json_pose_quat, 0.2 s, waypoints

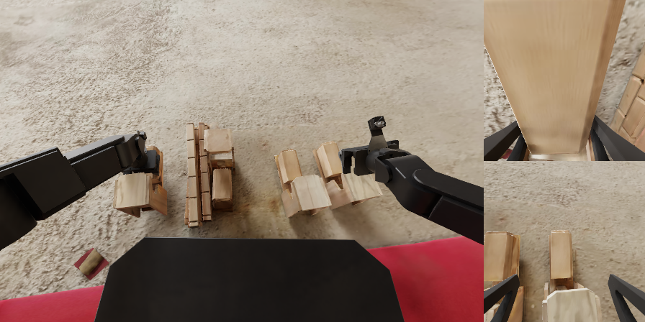R 538 -306 249, 70 0 -71, 14 -98 14, 94. L 532 337 99, -3 2 -100, 14 -99 -2, 59. Base. Camera 217 23 762, 49 0 -87, 1 -100 1
{"right": {"position": [0.538, -0.306, 0.249], "rotation": [0.038, 0.920, 0.090, 0.379], "gripper": 0.094}, "left": {"position": [0.532, 0.337, 0.099], "rotation": [0.010, -0.997, -0.073, 0.012], "gripper": 0.059}, "base": [0.000, 0.000, 0.000]}

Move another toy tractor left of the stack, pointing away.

{"right": {"gripper": 0.095}, "left": {"position": [0.535, 0.340, 0.089], "rotation": [0.013, -0.995, -0.097, 0.008], "gripper": 0.017}}
